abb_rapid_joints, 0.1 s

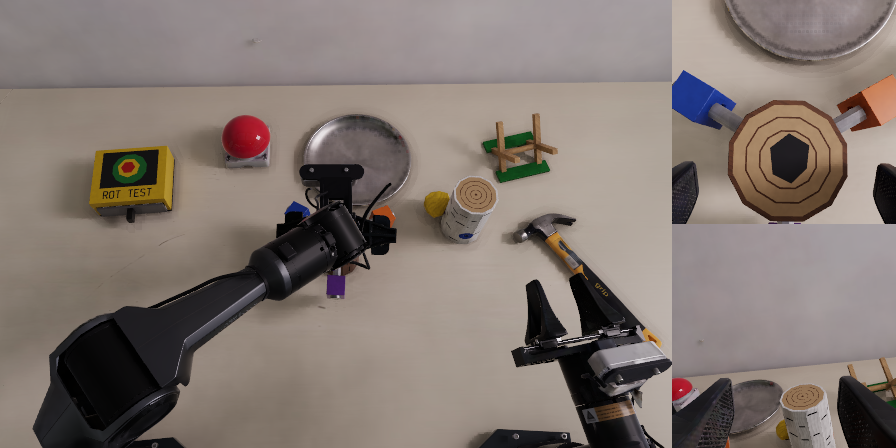R joints 3 13 -2 -1 -6 12, 202 -267 258, 98 19 3, 19 -96 -20, 55. L joints -51 113 -87 20 54 -57, 335 -3 141, 43 -3 -90, -7 -100 0, 95. Camera 1 1 876, 43 0 -90, -2 -100 0
T_ROB_R: MoveAbsJ [2.9,12.6,-2.5,-0.8,-6.0,11.8], vmax, fine, tool0;
T_ROB_R: g_MoveTo 55.1;
T_ROB_L: MoveAbsJ [-51.4,112.5,-87.1,20.5,53.7,-56.7], vmax, fine, tool0;
T_ROB_L: g_MoveTo 95.2;

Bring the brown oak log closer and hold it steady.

T_ROB_R: MoveAbsJ [7.9,23.0,-6.2,-6.9,-14.3,6.7], vmax, fine, tool0;
T_ROB_R: g_MoveTo 53.8;
T_ROB_L: MoveAbsJ [-50.4,115.5,-85.9,21.4,49.2,-57.5], vmax, fine, tool0;
T_ROB_L: g_MoveTo 95.1;
